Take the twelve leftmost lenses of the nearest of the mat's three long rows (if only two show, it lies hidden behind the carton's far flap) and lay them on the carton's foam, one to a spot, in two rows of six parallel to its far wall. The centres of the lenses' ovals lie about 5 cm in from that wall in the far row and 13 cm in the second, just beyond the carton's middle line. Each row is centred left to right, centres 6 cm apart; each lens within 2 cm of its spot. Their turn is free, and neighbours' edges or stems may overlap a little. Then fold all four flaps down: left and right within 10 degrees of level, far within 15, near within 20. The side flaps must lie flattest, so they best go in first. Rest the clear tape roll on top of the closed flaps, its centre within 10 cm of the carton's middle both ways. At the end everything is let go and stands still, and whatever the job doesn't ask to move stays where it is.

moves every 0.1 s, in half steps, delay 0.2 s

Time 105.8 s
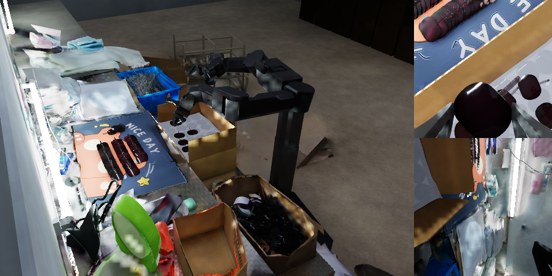C534 R476721701413537467465407488099e513722794 L465744645454589504515504599057e528680585

L593628569498512489500
L585636555499512487500
L564608537499508493500
L550584533500508494500
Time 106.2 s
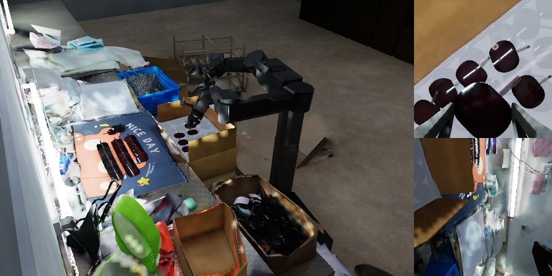C534 R476721701413537467465407488099e513722794 L480763656455589502518507598057e522690592

L536558527502508496500
L526542522500508497500
L519532518499506499500
L516530518499506499500
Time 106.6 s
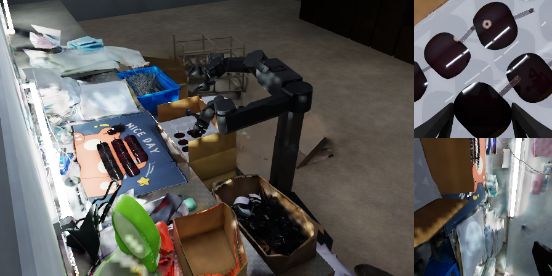C534 R476721701413537467465407488099e513722794 L484774658456590503519506598057e520702594

L515524516500506497514
L512516513500504497507
L511510512
L509510513
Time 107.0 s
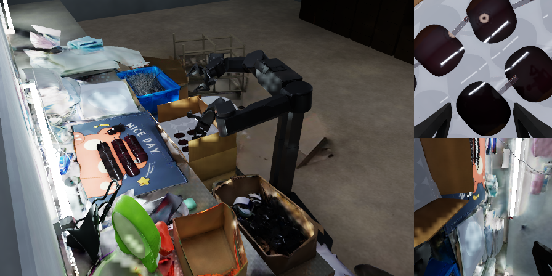C534 R476721701413537467465407488099e513722794 L485777659456590503520506598066e520704595

L509510513e495498513
L509510513e495498513
L510508507
L501500504
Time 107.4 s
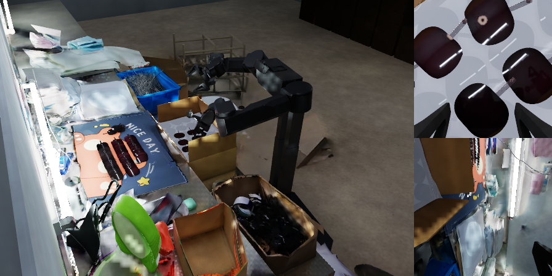C534 R476721701413537467465407488099e513722794 L486778660457590503521506598065e519704595

hold
hold
hold
hold
hold
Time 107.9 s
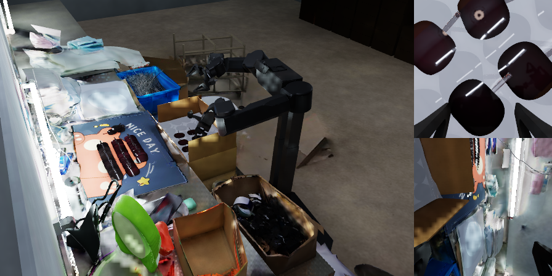C534 R476721701413537467465407488099e513722794 L486778661456590504521506598065e519704596

L496476498
L493452495
L467404484
L450372478
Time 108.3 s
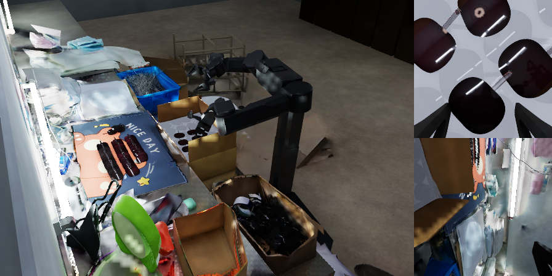C534 R476721701413537467465407488099e513722794 L486776660458591502521507598065e520699596

L423356457504498507500
L408364435505492509500
L384402406509488510500
L373434394516490512500
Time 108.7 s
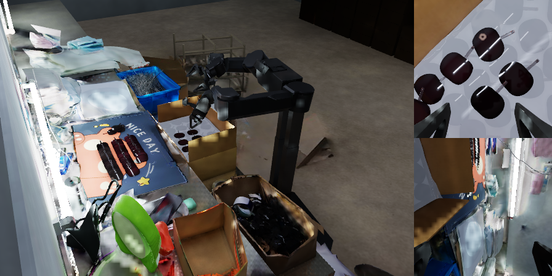C534 R476721701413537467465407488099e513722794 L476753656458591506526506596065e524683592

L364468372518486514507
L364486367519486512507
L370504370519488509509
L368506366521488511505
